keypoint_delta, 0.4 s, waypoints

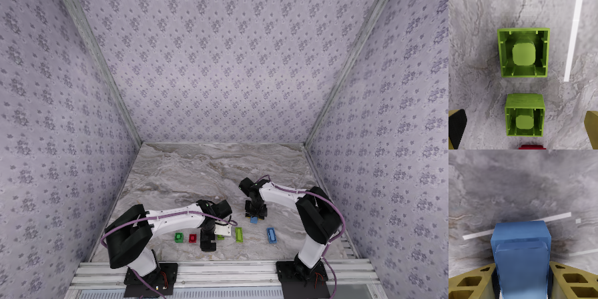R 170 861 347, 4 100 -6, 98 -5 -18, 32. L -42 840 256, 5 100 1, 3 1 -100, 92. Camera 875, 2 73 68, 100 -3 0

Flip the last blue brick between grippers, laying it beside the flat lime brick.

R498476504499497503478503506 L466464509557488491554494500
